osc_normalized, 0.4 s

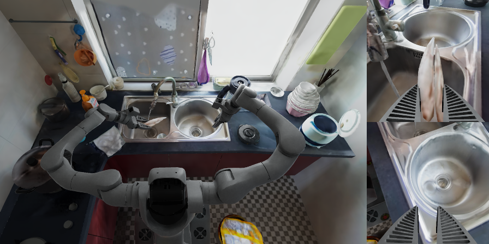R 483 -277 338, 13 26 -96, 91 -41 1, 38. L 532 160 257, 24 -64 -73, -94 -35 -1, 45. Camera -195 -36 1329, 57 -3 -82, -2 -100 2

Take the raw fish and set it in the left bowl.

[-0.031, -0.289, -0.025, -0.021, 0.035, -0.191, 0.41, 0.189, 0.040, -0.257, 0.037, 0.029, 0.263, 0.32]
